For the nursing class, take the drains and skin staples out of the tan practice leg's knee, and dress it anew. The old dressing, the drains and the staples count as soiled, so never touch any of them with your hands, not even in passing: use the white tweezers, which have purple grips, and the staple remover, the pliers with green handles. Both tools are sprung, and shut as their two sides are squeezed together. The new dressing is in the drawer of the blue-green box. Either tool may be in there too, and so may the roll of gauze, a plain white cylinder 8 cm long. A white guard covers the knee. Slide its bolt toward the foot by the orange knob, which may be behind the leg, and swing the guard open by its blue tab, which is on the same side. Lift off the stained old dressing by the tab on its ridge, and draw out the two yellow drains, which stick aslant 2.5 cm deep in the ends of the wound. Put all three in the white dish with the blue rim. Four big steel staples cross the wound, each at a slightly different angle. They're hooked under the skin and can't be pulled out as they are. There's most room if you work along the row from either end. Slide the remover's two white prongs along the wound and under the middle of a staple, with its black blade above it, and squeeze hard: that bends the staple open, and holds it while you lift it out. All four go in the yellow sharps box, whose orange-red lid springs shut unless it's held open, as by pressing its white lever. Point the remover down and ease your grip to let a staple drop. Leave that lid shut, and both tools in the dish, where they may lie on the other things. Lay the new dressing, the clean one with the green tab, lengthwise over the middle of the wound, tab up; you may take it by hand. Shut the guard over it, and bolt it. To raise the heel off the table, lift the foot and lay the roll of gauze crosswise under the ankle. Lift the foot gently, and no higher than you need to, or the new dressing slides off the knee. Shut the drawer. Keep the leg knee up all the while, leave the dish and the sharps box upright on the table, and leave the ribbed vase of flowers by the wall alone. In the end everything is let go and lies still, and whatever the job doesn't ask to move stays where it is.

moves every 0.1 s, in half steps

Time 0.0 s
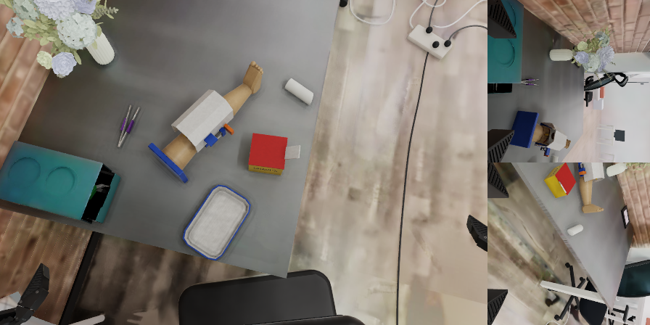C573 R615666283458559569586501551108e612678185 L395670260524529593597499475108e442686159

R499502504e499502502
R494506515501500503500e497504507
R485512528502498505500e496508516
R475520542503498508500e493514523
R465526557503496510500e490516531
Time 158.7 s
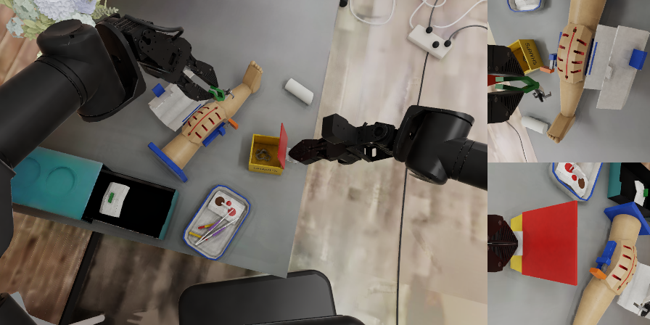C573 R532712320436577509514500599000e628618261 L481669343544589506541473587019e426588257

L540494513492470476490e504500501
L537494516489466474490e504500501
L534496517487462473490e506502502
L530500518484460475490e505502504
L525508512480458475490e507502505
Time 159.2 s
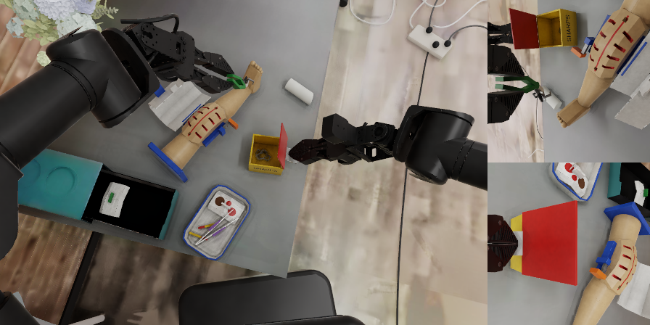C573 R532712320436577509514500599000e628618261 L492667348563576517500479598019e427588257

L522512511477456476490e507502505
L516520504474456479490e507502505
L512526496471456480490e507502505
L513532488469458481490e507502503
L509540478465458484490e507502505
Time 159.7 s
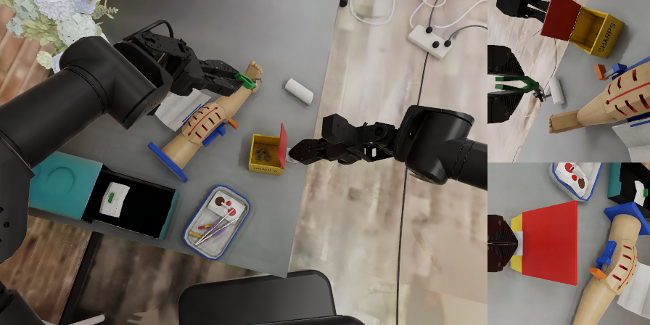C573 R532712320436577509514500599000e628618261 L497671349569568526458508591019e429588258

L508544469464460488490e507502505
L510544459463464490490e507502505
L512542451461468491490e507502505
L513540445462472494490e507502505
L516534442464474494490e505502504
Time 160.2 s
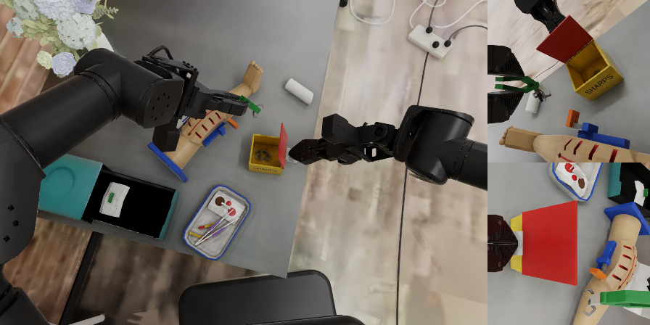C573 R532712320436577509514500599000e628618261 L500679339567570525437537568019e430588259

L519528439464478494490e506502502
L521524441467484496490e506502502
L519520445472486495490e506502502
L517514451475488497490e502500501
L512512458479492498490e502500501
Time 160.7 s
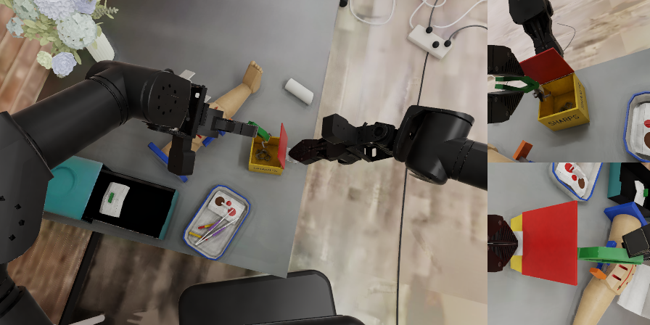C573 R532712320436577509514500599000e628618261 L505684325567572516430556544019e431588259

L510506469486496499490e502500501
L505506481492498499490e502500501
L502506490e500500500
L500504496
L499502497
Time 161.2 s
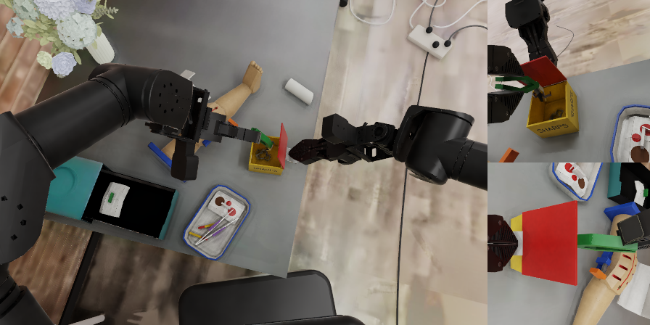C573 R532712320436577509514500599000e628618261 L506685321568572512430560538019e431588260

L498504499
L496504499
L496504499
L496504499
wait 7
L500500500500500500515
L500500500500500500515
L500500500500500500513
L500500500500500500505
hold
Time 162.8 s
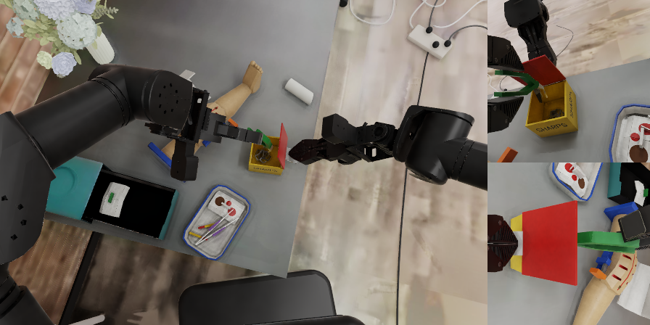C573 R532712320436577509514500599000e628618261 L506685321568572512430560538034e431589259

hold
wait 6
L494504487490494494500e487508499
L481508456466478478500e453530495
L469508426441462458500e414556484
L464500415428456447500e397572473
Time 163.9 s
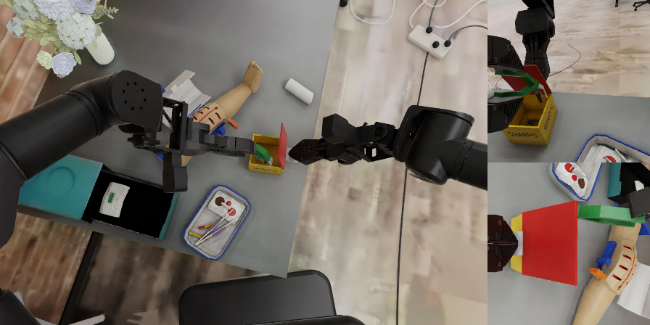C573 R532712320436577509514500599000e628618261 L502685311580559507441580505034e421595258

L470486428435460447500e409570469
L480484458458472464500e439548474
L492492482482488485500e475520488
L500498494495498496500
hold
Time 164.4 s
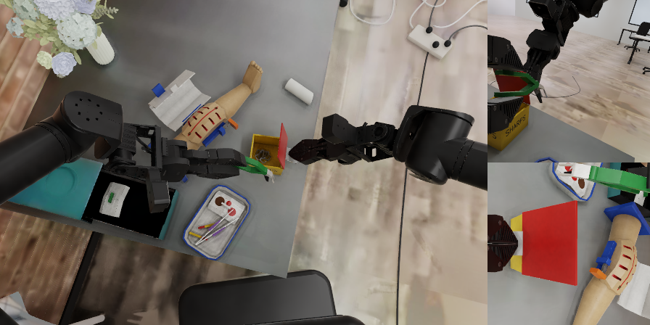C573 R532712320436577509514500599000e628618261 L499683303590543508460588476035e409604253

hold
hold
L503504493494496493500e494510498
L504516474479486481500e475534488
L499534448459470467500e448566469
L491548430443456454500e428592447
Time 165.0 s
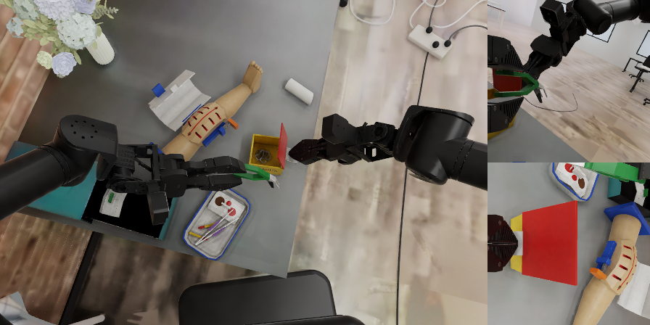C573 R532712320436577509514500599000e628618261 L499686298595529516482587454035e402612248

L478558419430442447500e421606422
L463564417420432447500e423606395
L447572415414426450500e431594374
L436576417416424457500e443574364
L428578414421428465500e458550364
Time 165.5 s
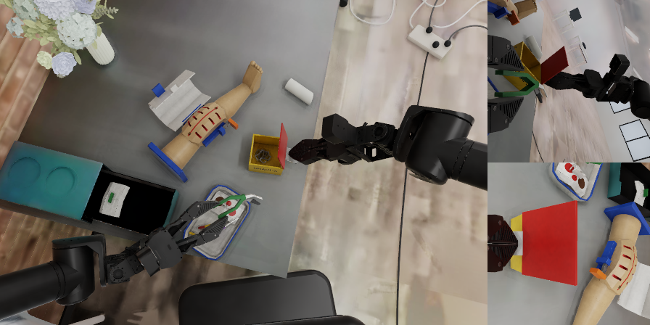C573 R532712320436577509514500599000e628618261 L485703280577517561555532423035e386634221

L434568416431438473500e472526378
L448556428446452483500e484510404
L471532452468472490500e493502441
L491510479487490495500e497500475
L500498496
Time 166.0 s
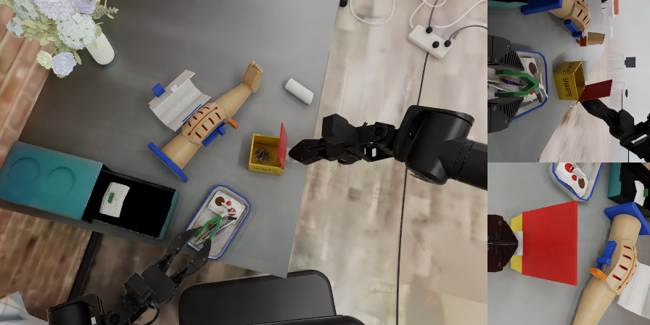C573 R532712320436577509514500599000e628618261 L476713268559532574578501437035e382637203

L502496501
L501496503
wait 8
L501512498
L499522497
L498528495
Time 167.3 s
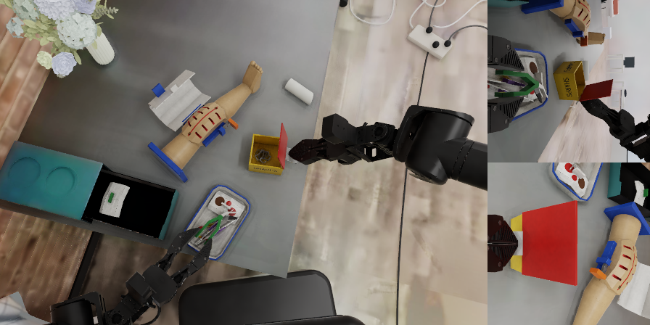C573 R532712320436577509514500599000e628618261 L476714268559531574578501437035e382638206

L498522495
L500514496
L499510497497500501512
L499506497497500501512
L498504499500500500509
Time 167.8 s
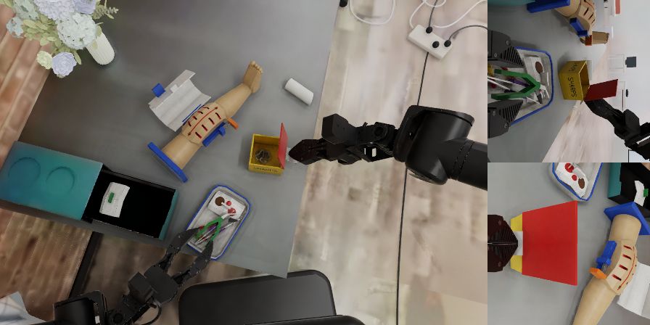C573 R532712320436577509514500599000e628618261 L476717268559532574578500437043e383640208

L499502497
L499504497
hold
hold
L499498497
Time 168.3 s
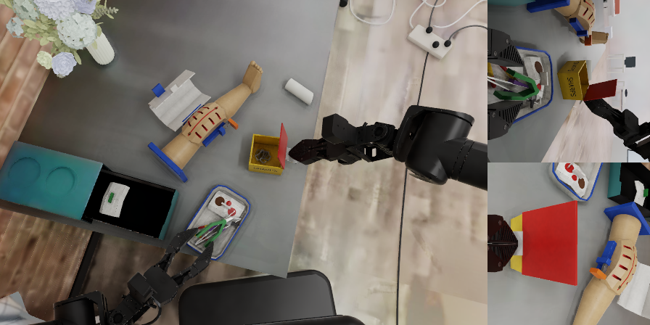C573 R532712320436577509514500599000e628618261 L476717268560532574578500437045e383640209

L499494497
L500482500
L501476498
L500470500
L500476500
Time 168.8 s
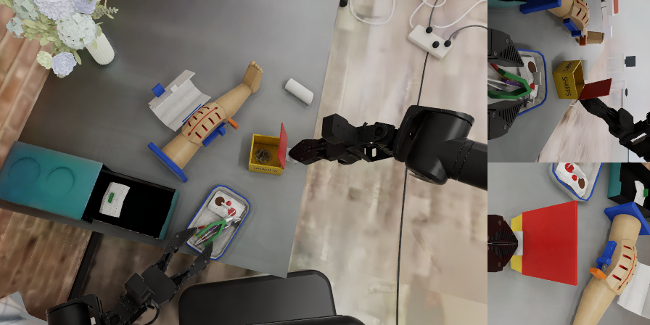C573 R532712320436577509514500599000e628618261 L476712268560532574577501437046e382637202

L500474500500498500468
L498472499500500500468
L500474500498500499475
L499488502500498500490
L501494503
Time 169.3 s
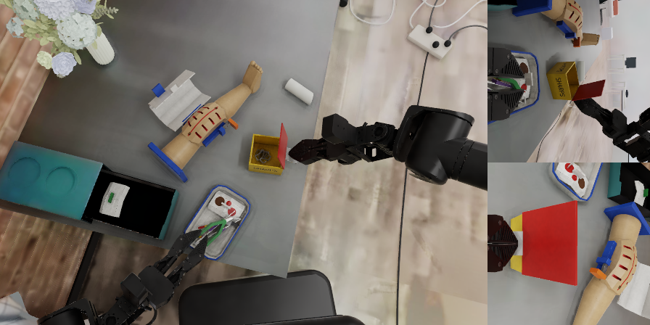C573 R532712320436577509514500599000e628618261 L476707268559532574578500437015e381634193

hold
hold
hold
R502490501
R504480501
R501470503
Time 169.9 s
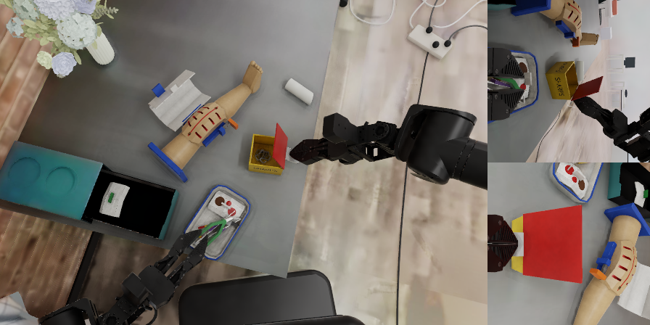C573 R532711319437577508514501599000e628617260 L476707268559532574578501437014e381634193

R497466503
R490464505
R487466506
R489474506
R494478504
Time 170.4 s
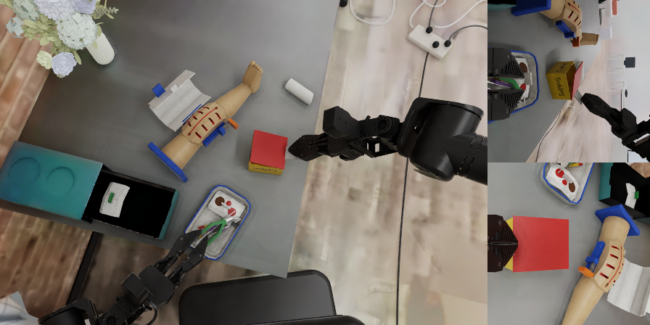C573 R531704320437577509514500599000e629615260 L476707268559532574578501437014e381634193

R497478503
R499470504502500501530
R500466504502500501530
R499466504502500501525
R499476504502500501510
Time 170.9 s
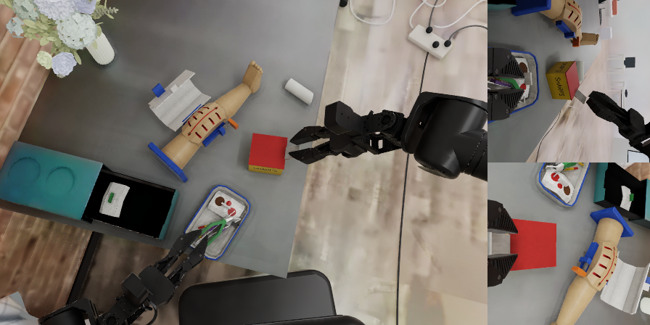C573 R530699320437577509514500599028e629613259 L476707268559532574578501437014e381634193

R499486504
R500494504
R499494504
R499494504
R499494504
R499494504
R499494504
R499496502
hold
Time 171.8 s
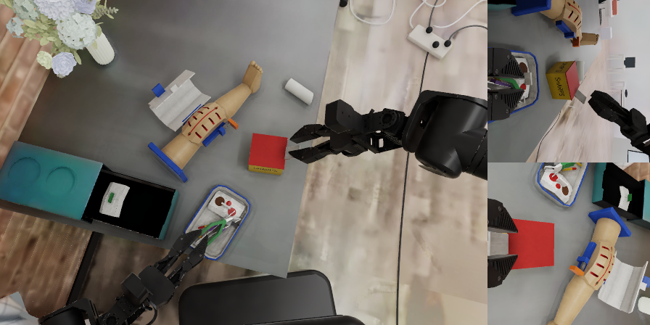C573 R530698320437577509514500599030e629613259 L476707268559532574578501437014e381634193

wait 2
L497500507e501500498
L492498527499494502500e499498502
L483496554498488506500e499498508
L480490574496484505500e499496514
L476482589495480507500e500496523
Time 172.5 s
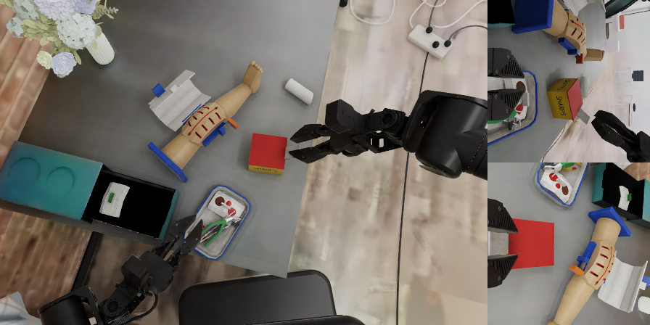C573 R530697320437577509514500599030e629613258 L471708279550537578584501446014e381634195

L476476596495480509500e498492527
L479468593493482508500e499488530
L482464585491482507500e498486532
L490460571490484509500e500482532
L500454556487488510500e500478532
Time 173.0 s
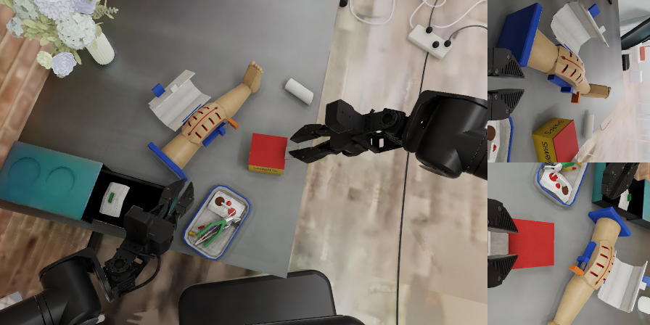C573 R530697320437577509514500599030e629613258 L465703299532550580592504461014e381630203

L506450539487494512500e501472530
L511448521489498513500e501470526
L513452505488500515500e502468522
L517456489486504514500e501468520
L518458481489508513500e502468516
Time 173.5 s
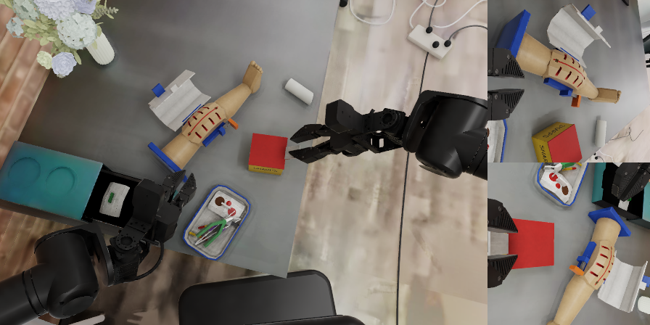C573 R530697320437577509514500599030e629613258 L466696301524564573592508462014e381624209

L515464478492508514500e502472511
L511472476493506512500e503478510
L510476480495506509500e502482505
L507484488498504506500e501488503
L504490495e500496500
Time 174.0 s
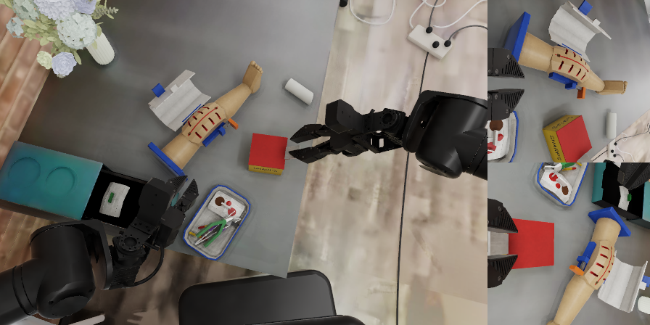C573 R530697320437577509514500599030e629613258 L468690296520571567589514458014e382618211

L503496497
L503496499
L503498497
L503498497
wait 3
L491510501497500503500e500498500
L459538506486498508500e502490507
L416570512473492515500e505478515
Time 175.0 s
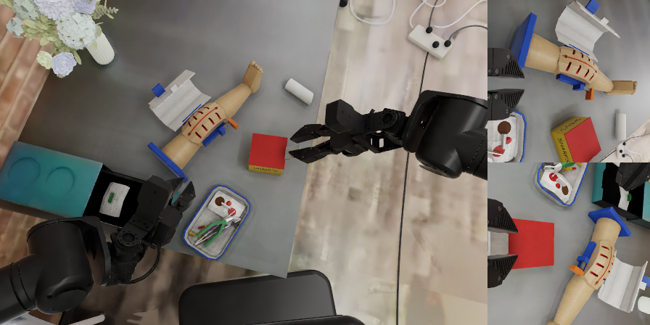C573 R530697320437577509514500599030e629613258 L463695295517577562589515457014e382617212

L373586513462486522500e508466523
L345582506457482522500e510458523
L329564498458476520500e512452520
L330540490459472516500e513452516
L349516486465472512500e513456511
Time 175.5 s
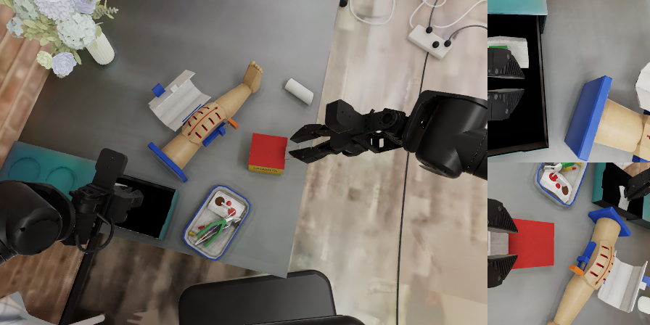C573 R530697320437577509514500599030e629613258 L426712293496595529594514468014e384607217

L382498489476476508500e510464506
L426492493486484503500e507476503
L467494498495492502500e502488501
L489498500
hold
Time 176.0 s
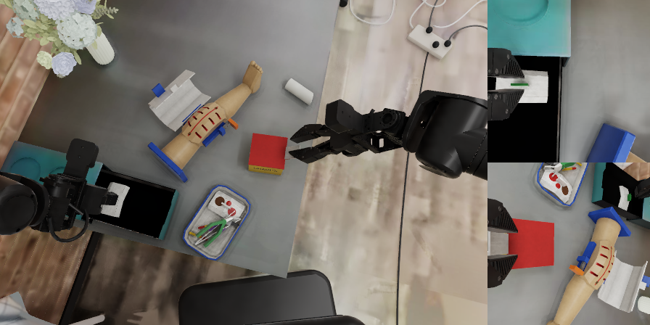C573 R530697320437577509514500599030e629613258 L414711291491598520596513475014e386603217

hold
hold
L497512501
L497524501
L499532497
L501524498501502498500e492528499
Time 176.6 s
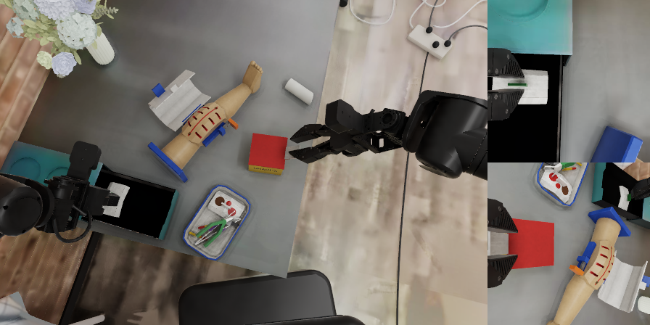C573 R530697320437577509514500599030e629613258 L413715291491598520596514475014e386604219

L500520500e493528497
L500520504
L500516504
L499512502
L501504503500500500486
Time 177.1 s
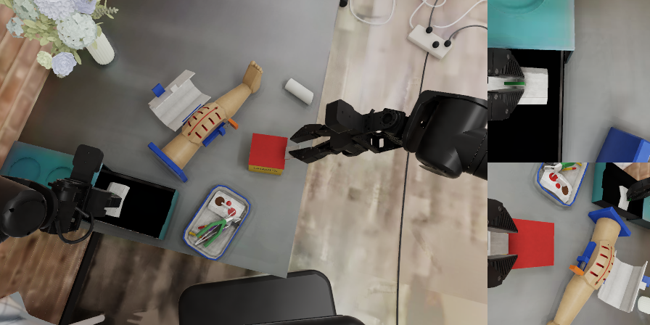C573 R530697320437577509514500599030e629613258 L413719291492598520596513475014e385607219

L501500503500500500486
L501498503500500500491
hold
hold
hold
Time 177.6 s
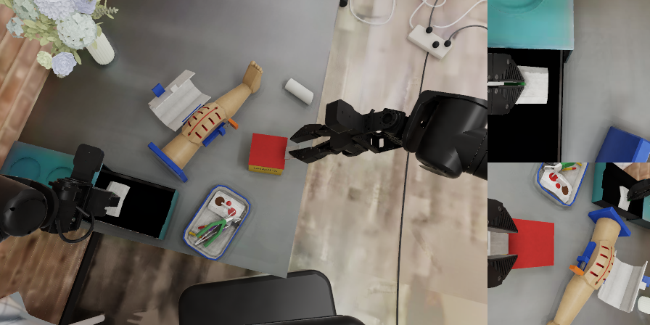C573 R530697320437577509514500599030e629613258 L413719292492598520596513475004e385607219

L500488500
L502476501
L504470501e494504487
L504470501e495504485
L507470503
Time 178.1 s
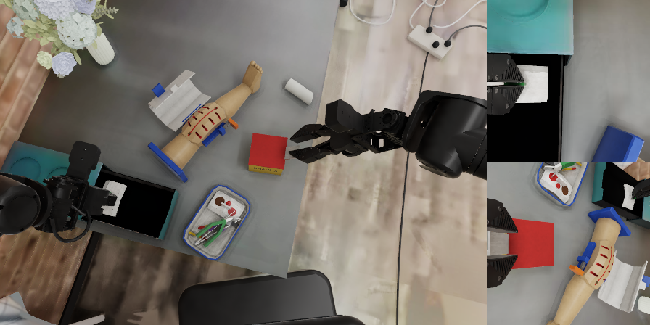C573 R530697320437577509514500599030e629613258 L413714291492598520596513475003e385607217

L506468502
L506468500
L506466502
L506466502
L506468502
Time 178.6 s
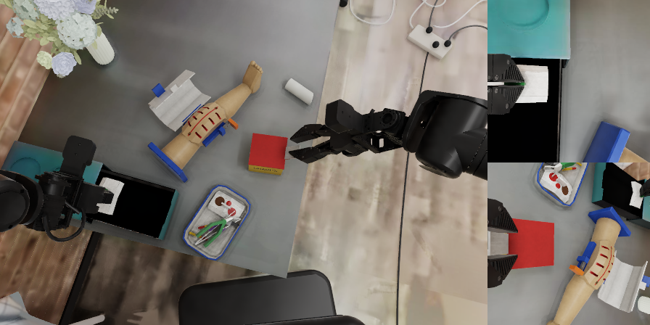C573 R530697320437577509514500599030e629613258 L414706291492598520596513475003e385605215

L504470501
L503468503
L503468503
L500466504
L499466504
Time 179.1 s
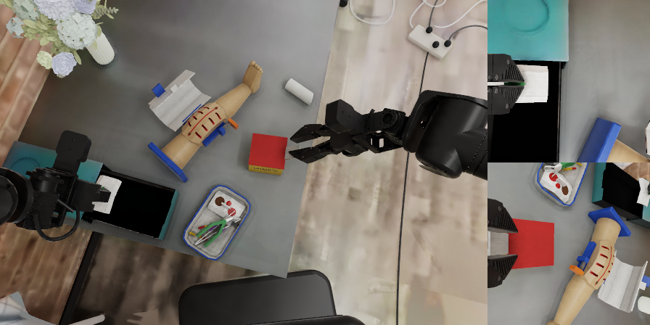C573 R530697320437577509514500599030e629613258 L415699291492598519596513475003e385603214

L499478504
L499490504
hold
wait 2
L497496507e503494503
L488488521499502502497e511482517
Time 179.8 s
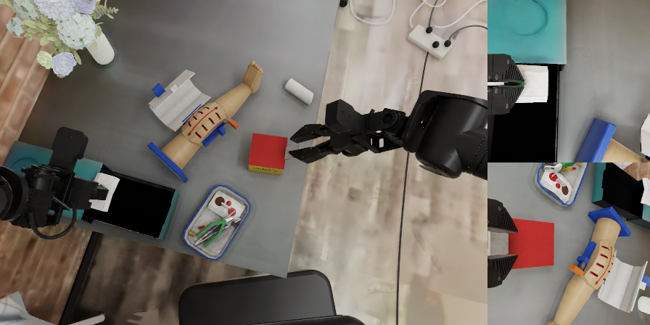C573 R530697320437577509514500599030e629613258 L414697292492598520596513475003e386601215

L477480543500504506497e520468536
L475470565501506509497e534456556
L485462584499508508497e547450572
L503454602500512506497e562452588
L533452614499518504497e578458599
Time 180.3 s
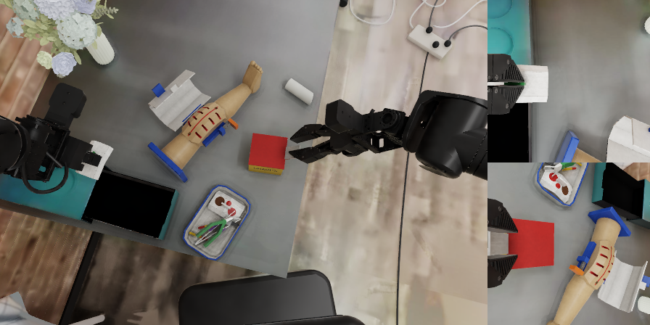C573 R530697320437577509514500599030e629613258 L412689309488597520593518468003e395591229

L567456616497522501497e592468605
L604464613496526499497e604484607
L636476602496528494497e611500601
L661488584494528489497e613512591
L669498561490526487497e611524578
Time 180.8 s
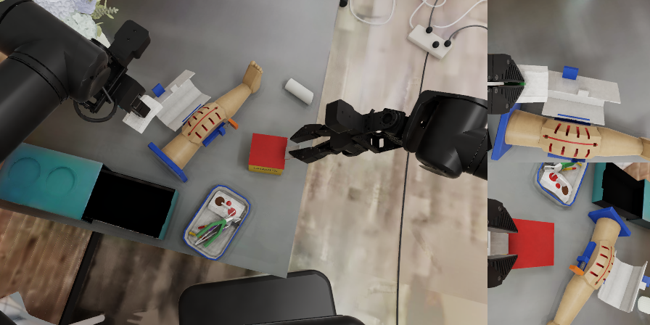C573 R530697320437577509514500599030e629613258 L444680337498599517582511444003e423587255

L665504540491522486497e602530563
L648508521491520486497e585530546
L610508510492514488497e563526531
L568508503494508493497e538516517
L523506500e515508506
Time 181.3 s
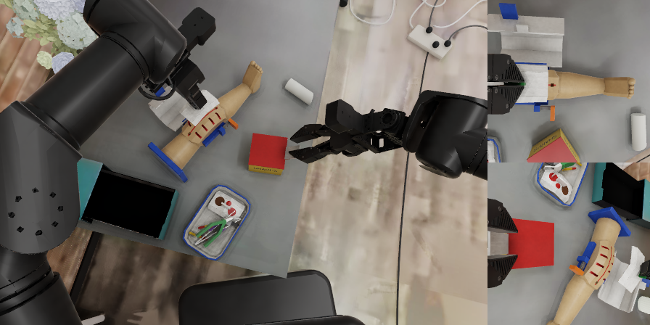C573 R530697320437577509514500599030e629613258 L473681340509599510575499434003e441593265

hold
hold
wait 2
L498512499503500499497
L498524499
L500532494
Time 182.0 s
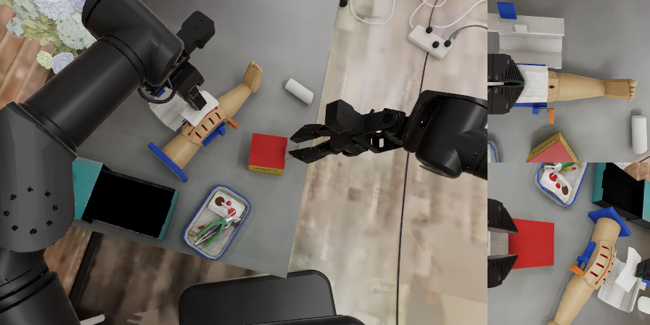C573 R530697320437577509514500599030e629613258 L472684341509599511575500434003e439594265

L503532493501502496497
L501520496e478516500
L500520494
L506526496
L502532494501500496497
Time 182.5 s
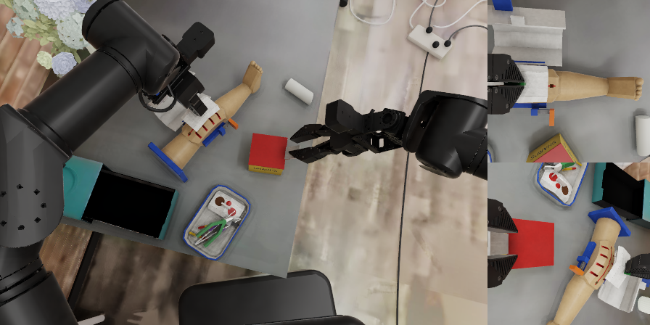C573 R530697320437577509514500599030e629613258 L472690340511599513575500433003e435598265

L502532494
L500520494
L504520495
L503526499
L501528496
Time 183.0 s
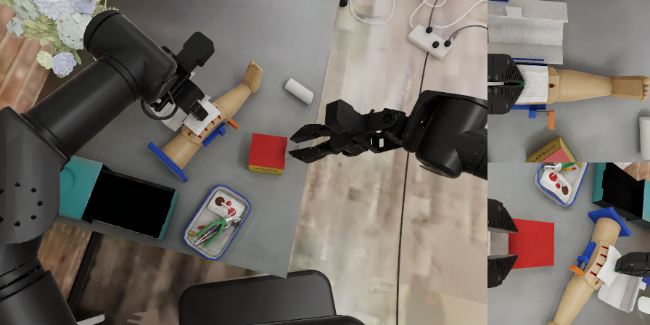C573 R530697320437577509514500599030e629613258 L472696340512598513575500433003e433601265

L501520496e490520503
L501514498e490518503
L505508498501502498522
L500502500500500500522
L500500500500500500519
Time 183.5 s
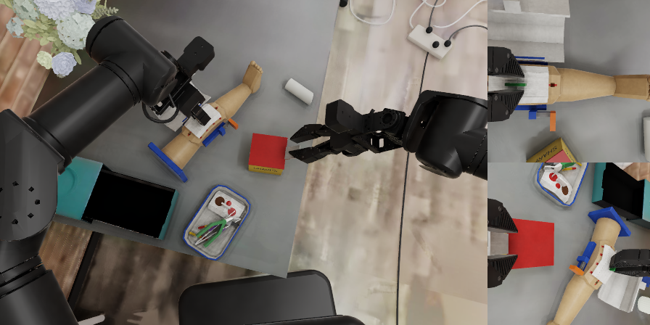C573 R530697320437577509514500599030e629613258 L472698340512598513574500433016e432604266

L502500501500500500508
hold
hold
hold
hold
L501488498500500500520
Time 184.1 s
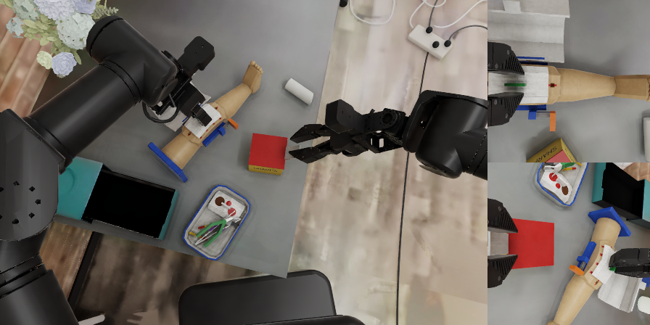C573 R530697320437577509514500599030e629613258 L472698340512598513574500433024e432604266

L499476497500500500520
L499468497500500500515
L499468497500500500506
L499474497
L500474494
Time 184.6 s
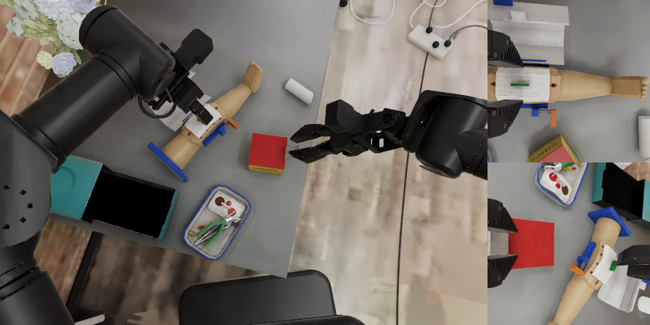C573 R530697320437577509514500599030e629613258 L472692339512598513575500433043e432600265

L500472489
L497470490
L495470490
L496470488
L497476492
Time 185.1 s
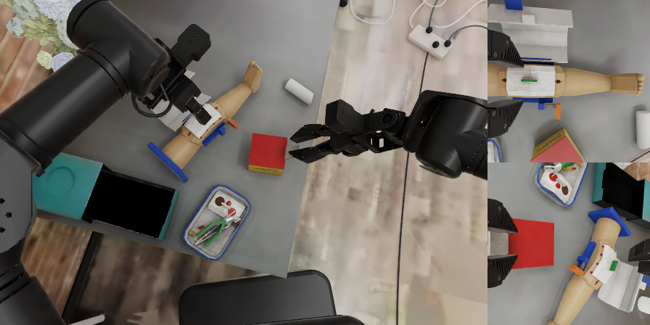C573 R530697320437577509514500599030e629613258 L471685337512598513575500433043e430596263

L499486497
L499496497
hold
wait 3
L502502494499502502500e498498499
L505516481500506506500e500498500
